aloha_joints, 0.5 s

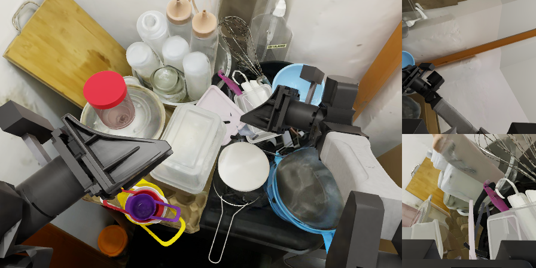R joints 5 137 102 0 -64 16, 519 8 142, 27 93 -25, 59 -36 -72, 23. L joints 9 47 34 26 45 -82, 273 93 396, 80 -58 17, -30 -14 94, 34. Camera 125 -6 729, 48 15 -86, 28 -96 -1
[0.160, 0.816, 0.594, 0.454, 0.780, -1.440, 0.46, 0.087, 2.392, 1.779, 0.001, -1.121, 0.280, 0.31]

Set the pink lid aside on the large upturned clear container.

[0.160, 0.816, 0.594, 0.454, 0.780, -1.440, 0.46, 0.096, 2.404, 1.771, 0.025, -1.097, 0.298, 0.30]
